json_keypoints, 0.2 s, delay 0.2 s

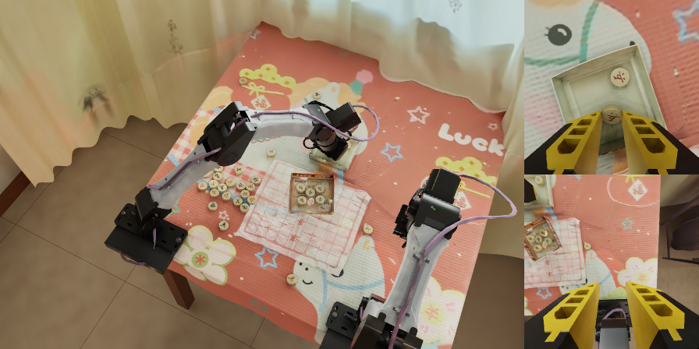R 190 -312 226, 33 0 -94, -1 -100 0, 34. L 455 -36 29, 42 -12 -90, -30 -95 -1, 25. Camera -367 -210 1223, 46 23 -85, 44 -90 0
{"right": {"points": [150.1, -311.4, 339.7, 189.7, -285.1, 226.3, 189.3, -338.9, 226.4]}, "left": {"points": [405.4, -21.0, 137.5, 448.7, -57.1, 29.2, 462.0, -14.4, 29.5]}}

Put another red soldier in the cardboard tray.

{"right": {"points": [150.3, -311.4, 339.7, 189.7, -284.9, 226.2, 189.3, -339.2, 226.4]}, "left": {"points": [414.8, -20.2, 136.9, 465.2, -53.5, 31.5, 475.7, -17.5, 31.8]}}
